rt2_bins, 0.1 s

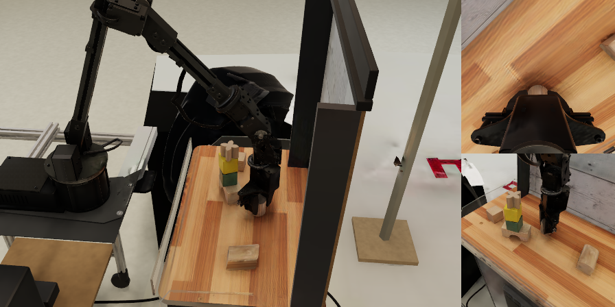R 307 23 23, 1 -1 -100, -65 -76 0, 27. Camera 301 -599 613, -6 79 -61, 100 7 1

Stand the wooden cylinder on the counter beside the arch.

0 128 128 128 128 128 128 190
